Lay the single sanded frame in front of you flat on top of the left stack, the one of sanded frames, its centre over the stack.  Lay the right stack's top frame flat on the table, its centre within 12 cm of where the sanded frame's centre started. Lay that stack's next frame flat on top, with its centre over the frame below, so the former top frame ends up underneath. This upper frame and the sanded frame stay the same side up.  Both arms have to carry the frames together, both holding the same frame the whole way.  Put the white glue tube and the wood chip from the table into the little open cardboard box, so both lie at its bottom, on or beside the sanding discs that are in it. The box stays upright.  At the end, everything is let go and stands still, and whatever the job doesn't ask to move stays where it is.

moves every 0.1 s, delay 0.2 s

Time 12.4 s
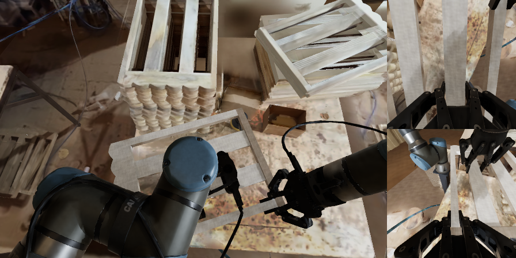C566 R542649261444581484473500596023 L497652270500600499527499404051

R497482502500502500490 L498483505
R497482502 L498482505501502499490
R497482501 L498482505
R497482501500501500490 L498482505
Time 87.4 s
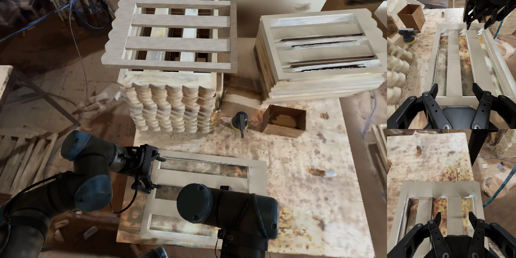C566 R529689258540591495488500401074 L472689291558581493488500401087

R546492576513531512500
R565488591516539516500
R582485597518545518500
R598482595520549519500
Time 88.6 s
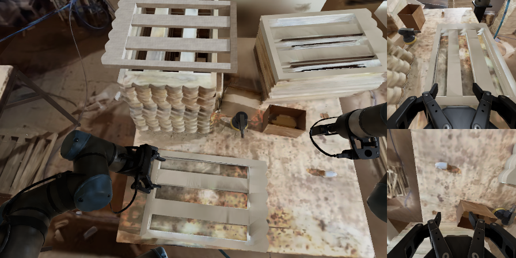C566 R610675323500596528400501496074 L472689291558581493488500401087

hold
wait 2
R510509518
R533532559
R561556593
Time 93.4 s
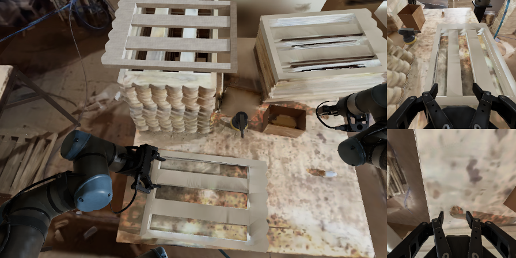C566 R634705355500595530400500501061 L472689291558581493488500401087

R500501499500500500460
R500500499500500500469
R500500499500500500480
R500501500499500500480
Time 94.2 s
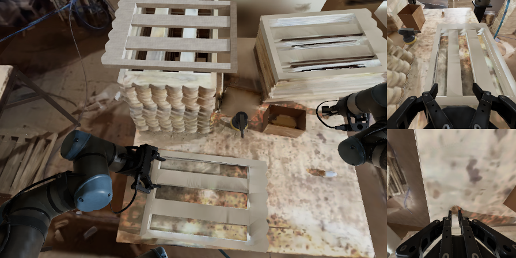C566 R634705355500596529400500501019 L472689291558581493488500401087

R500482501
R500488500
R500495501
hold
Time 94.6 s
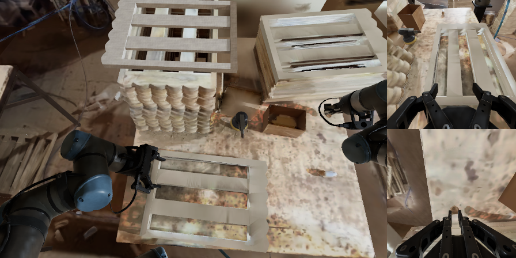C566 R635700355500596529400500501019 L472689291558581493488500401087

hold
R491483495
R473446482
R458412468
R463417467
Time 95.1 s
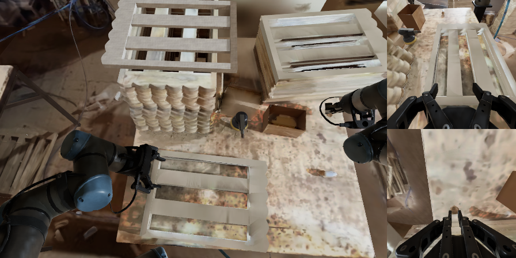C566 R633697354500596529400500501019 L472689291558581493488500401087

R481455481
R495488494
hold
hold
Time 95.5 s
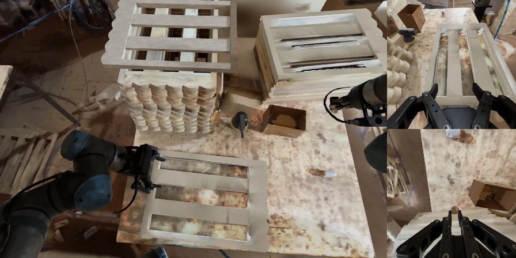C566 R622673345500596529400500501019 L472689291558581493488500401087

hold
R488502501498501501490
R457505503492505505490
R420508502485509509490
R399510498480513511490
R403510492480513509490
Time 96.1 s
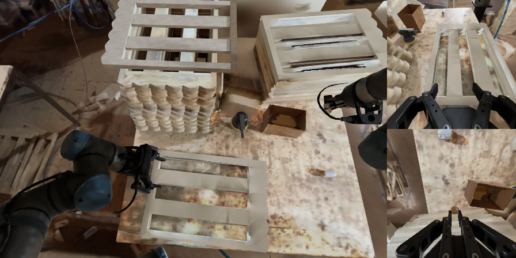C566 R613674346497597524400496505019 L472689291558581493488500401087

R431507491485510506490
R467503494492505503490
R492501498
hold
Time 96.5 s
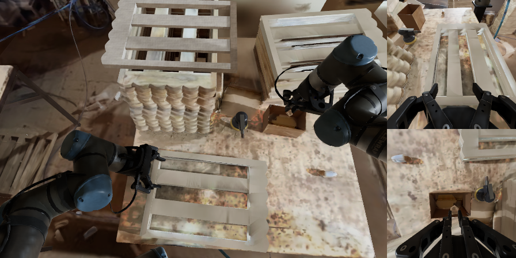C566 R583677345489599504403488520019 L472689291558581493488500401087

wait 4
R500503500
R500505500
R500511500
R500515499
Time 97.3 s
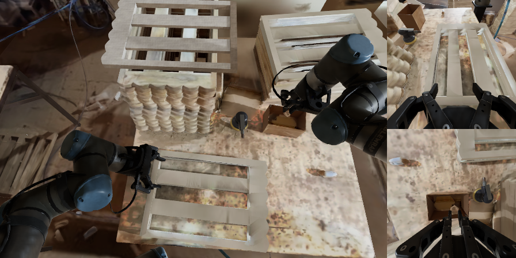C566 R582677345488599503403488521020 L472689291558581493488500401087

R500518499
R500517499
R500517499
R500517499
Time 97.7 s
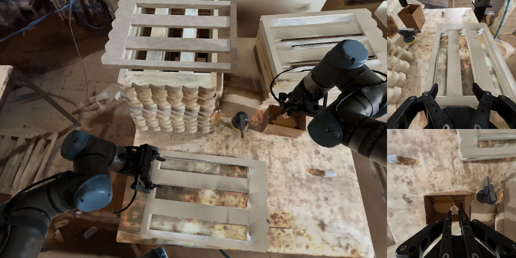C566 R582682345488599503403488521020 L472689291558581493488500401087

R500512499
R500511499
R500510499
R500512499
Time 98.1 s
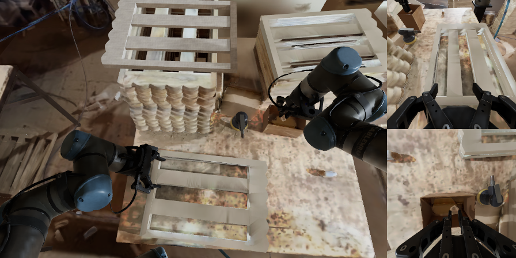C566 R582687345488599503403488521020 L472689291558581493488500401087

R500511499
R500510499
R500510499
R500508499
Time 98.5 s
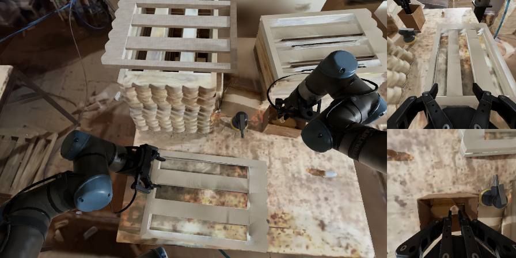C566 R582691345488599503403488521020 L472689291558581493488500401087

R500508499
R500507499
R500507499
R501506499
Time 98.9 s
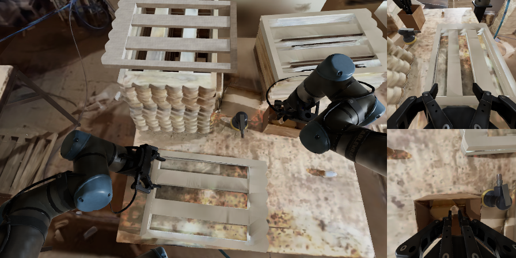C566 R582693345488599503403488521020 L472689291558581493488500401087

R501506499
R500506499
R500505500
R500504499
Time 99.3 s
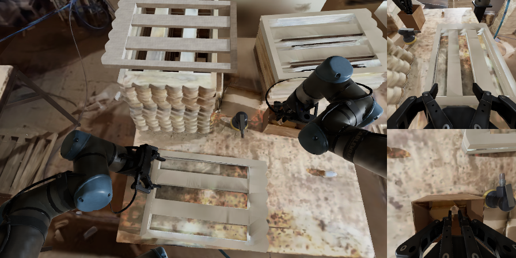C566 R582695345488599503403488521020 L472689291558581493488500401087

R500504499
R501504499
R500504499
R500504499
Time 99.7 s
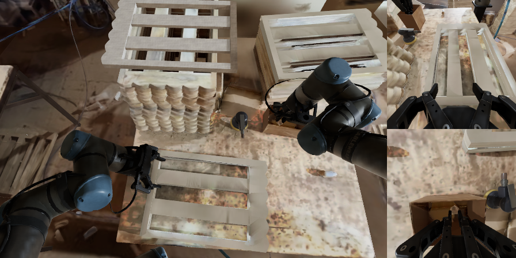C566 R582696345488599503403488521020 L472689291558581493488500401087

R500504499
R500504499
R500503499
R500503499
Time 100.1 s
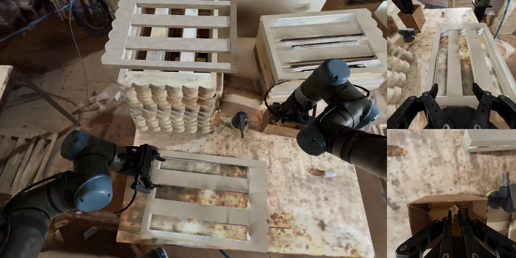C566 R582698345488599503403488521020 L472689291558581493488500401087

R500504499
R500504499
R500504499
R500502499
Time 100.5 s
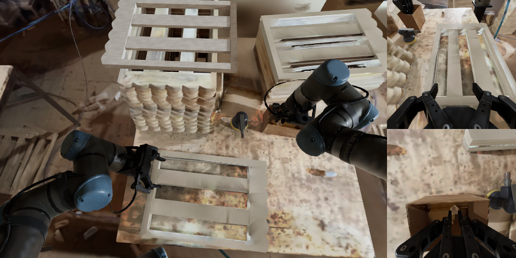C566 R582698345488599503403488521020 L472689291558581493488500401087

R501502499
hold
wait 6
R500500500500501500514
R500499500500501500512
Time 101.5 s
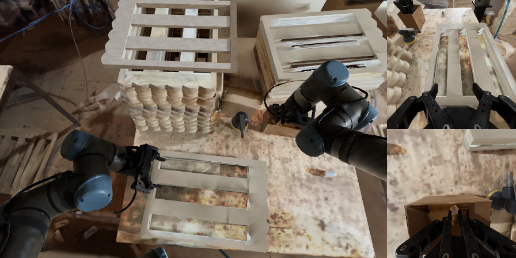C566 R582699345488599503403488521020 L472689291558581493488500401087

R500498500500501500512
R500496500500500499506
R499490500
R499484501
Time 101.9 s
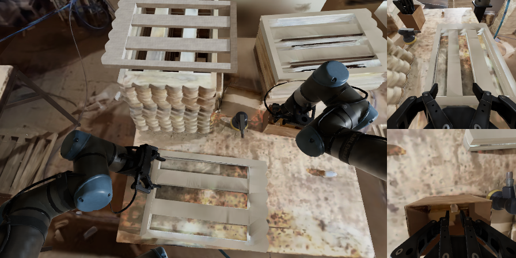C566 R582699344488599502403488522032 L472689291558581493488500401087

R498480501
R499481501
R499481501
R499481501
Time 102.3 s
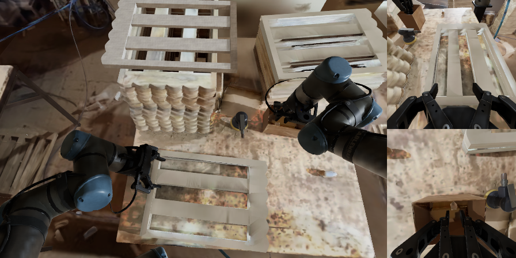C566 R582695344489599502403489522031 L472689291558581493488500401087

R498481501
R499481501
R499481500
R499480500
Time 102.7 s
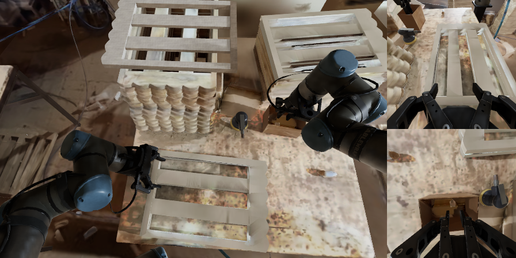C566 R582689344489599502403489522031 L472689291558581493488500401087

R499481501
R498481501
R499481501
R499481500
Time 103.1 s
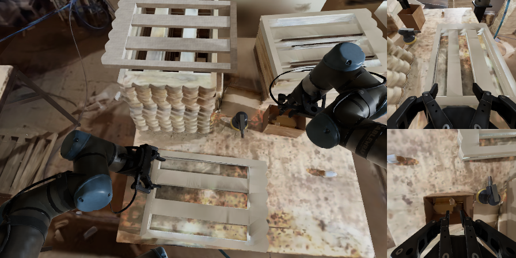C566 R582683344489599502403489522031 L472689291558581493488500401087

R499481500
R499481501
R498480501
R499481501
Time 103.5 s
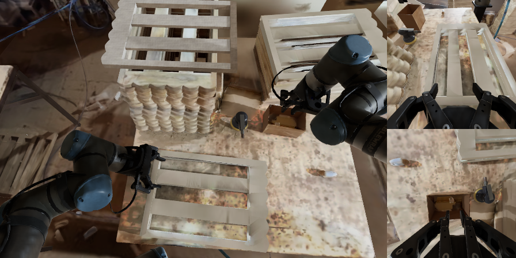C566 R582677344489599502403489522031 L472689291558581493488500401087

R499481500
R499481500
R499480500
R499481500
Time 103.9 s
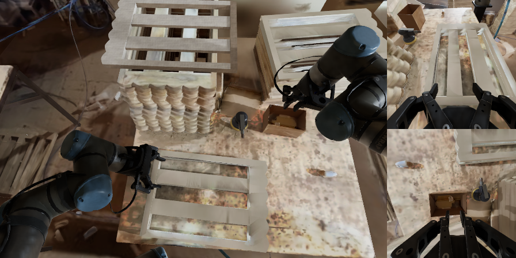C566 R582671345489599502403489522031 L472689291558581493488500401087

R499481500
R499481501
R499480501
R499481501
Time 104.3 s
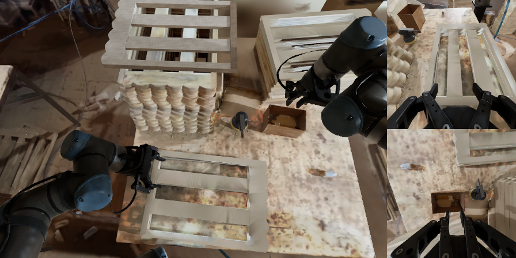C566 R582665344489599502403489522031 L472689291558581493488500401087

R499487500
R499493500
R499497500
R499497500
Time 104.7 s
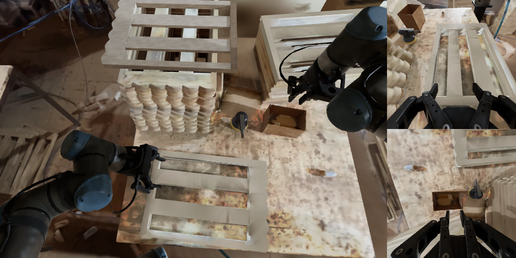C566 R582660345489599502403489522031 L472689291558581493488500401087

R499498500
hold
hold
R501501499
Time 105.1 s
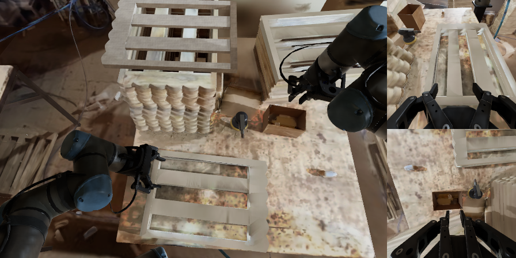C566 R582660345489599503403489522031 L472689291558581493488500401087

R503503496500504500500
R507507490499508500500
R511511484498514500500
R514514479497517499500
R517517475497521499500
R521519471497523499500
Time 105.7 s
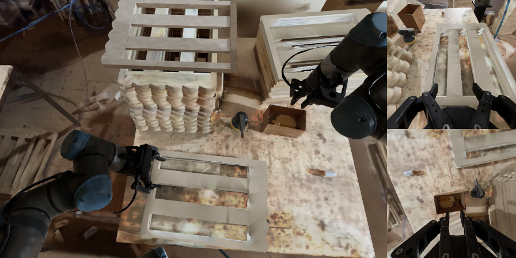C566 R584662341489599503406489533031 L472689291558581493488500401087

R524522468497526499500
R526523465497527498500
R528525463497529497500
R531526461497530497500
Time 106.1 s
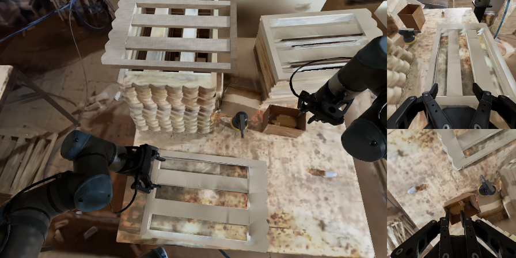C566 R592669330491600502420492560031 L472689291558581493488500401087

R532527460498530498500
R532527460498530498500
R532526460498529498500
R532524462498528497500
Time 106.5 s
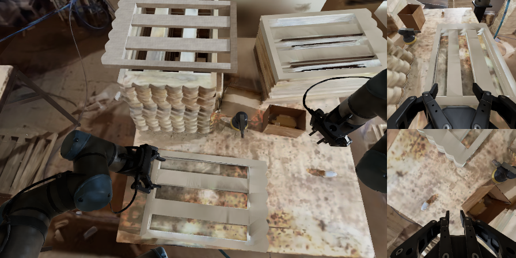C566 R602678316495600501448496585031 L472689291558581493488500401087

R531523464499525498500
R528521468499522498500
R525519471499520498500
R520515476499516498500
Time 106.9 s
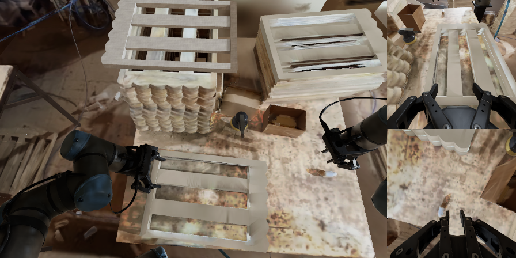C566 R613687302498600501480499598031 L472689291558581493488500401087

R515511482500512498500
R510507489500507499500
R505504495500503500500
R502502498
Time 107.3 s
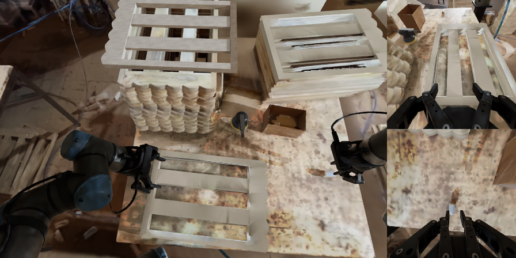C566 R620691294500600500499500600031 L472689291558581493488500401087

hold
hold
hold
hold
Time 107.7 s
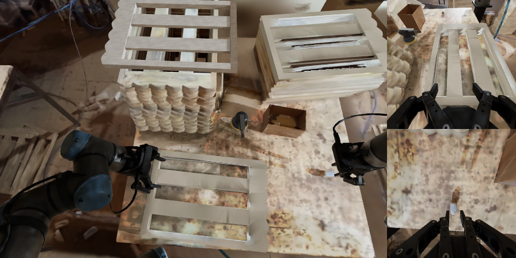C566 R620692293500600501500499600031 L472689291558581493488500401087

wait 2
R500504500500500500526
R500508499500500500526
R500512499500500499526
R500513498500500499513
R499511499
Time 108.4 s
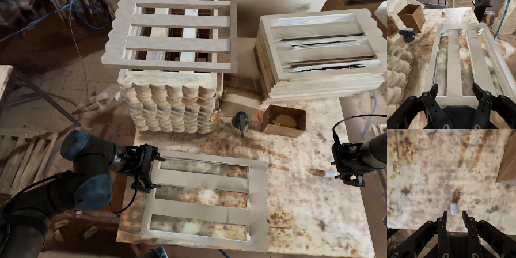C566 R620694293500600500500500600050 L472689291558581493488500401087

R499510499
R499509500
R500510500
R500509500
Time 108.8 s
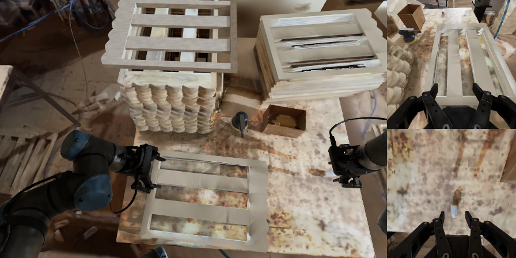C566 R620697292500600501500499600058 L472689291558581493488500401087

R500508500
R500507500
R500506500
R500506500
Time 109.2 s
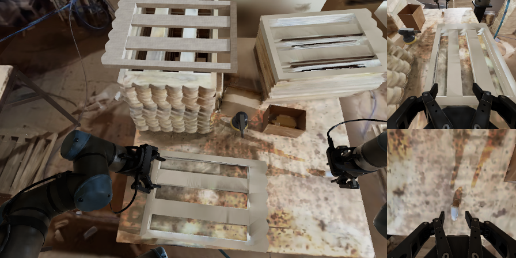C566 R620700292500600501500499600058 L472689291558581493488500401087

R500505500
R500505500
R500504500
R500504500
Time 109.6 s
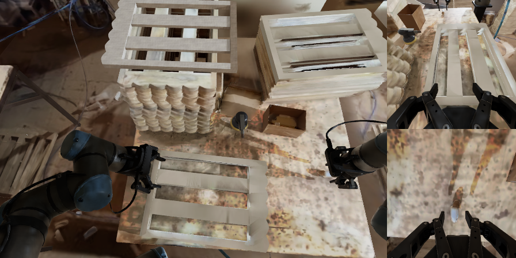C566 R620702292500600501500499600058 L472689291558581493488500401087

R500503500
R500504500
R500504500
R500504500
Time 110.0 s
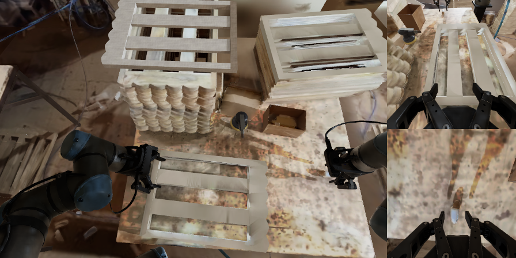C566 R620703292500600501500499600058 L472689291558581493488500401087

R500503500
R500503500
R500503500
R500503500
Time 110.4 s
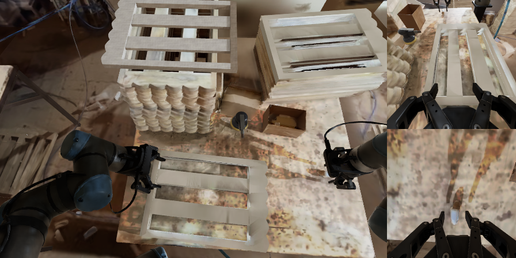C566 R620704292500600501500499600058 L472689291558581493488500401087

R500504500
R500504500
R500503500
hold
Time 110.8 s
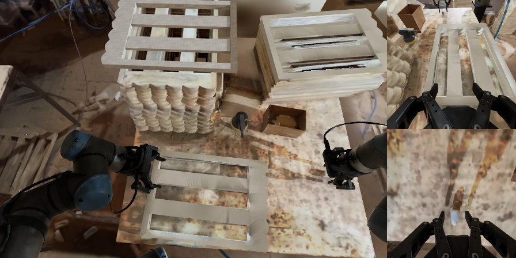C566 R620705292500600501500499600058 L472689291558581493488500401087

hold
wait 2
R500501499500500500460
R500500499500500500460
R500500500500500500460
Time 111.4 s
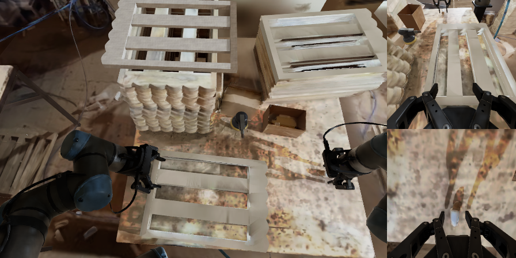C566 R620706292500600500500500600057 L472689291558581493488500401087

R499499500500500500460
R499499501500500500473
R499499501500500500478
R500496501500500500478
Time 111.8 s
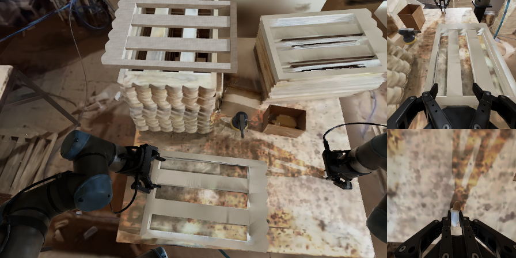C566 R620706292501600500500500600022 L472689291558581493488500401087

R500493500500500500478
R499487501
R499484501
R499482502
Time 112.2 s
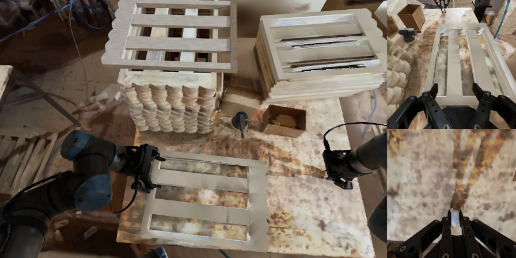C566 R621705292501600500500500600022 L472689291558581493488500401087

R499482501
R499482501
R499482501
R499482501
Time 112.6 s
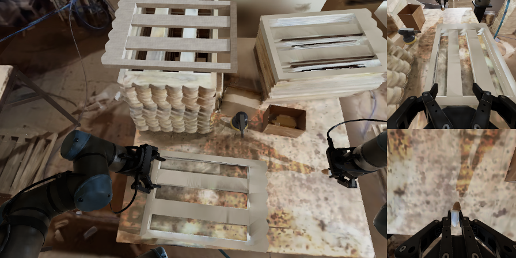C566 R620699292501600500500500600022 L472689291558581493488500401087

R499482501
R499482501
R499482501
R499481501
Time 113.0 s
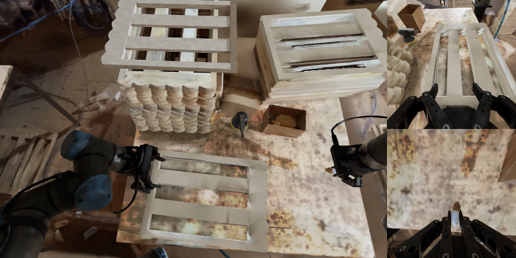C566 R620693292501600500500500600022 L472689291558581493488500401087

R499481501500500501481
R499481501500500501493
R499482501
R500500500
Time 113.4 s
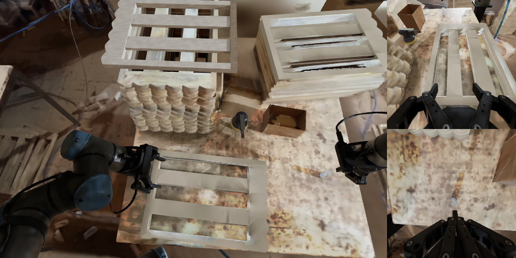C566 R620687292501600500500500600000 L472689291558581493488500401087

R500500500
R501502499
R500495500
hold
